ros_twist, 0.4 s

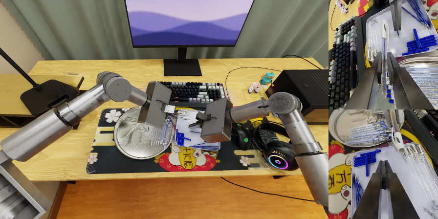R 577 -41 47, 19 62 -76, 95 -31 -1, 0. L 615 28 68, 14 -66 -74, -90 22 -36, 8. Camera 287 71 567, 58 0 -81, 1 -100 0

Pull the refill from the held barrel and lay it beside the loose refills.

right_twist: {linear: {x: 0.004, y: 0.004, z: 0.009}, angular: {x: 0.01, y: -0.02, z: 0.00}}
right_gripper: {position: 0.000}
left_twist: {linear: {x: -0.011, y: 0.004, z: 0.007}, angular: {x: 0.12, y: -0.03, z: 0.00}}
left_gripper: {position: 0.000}
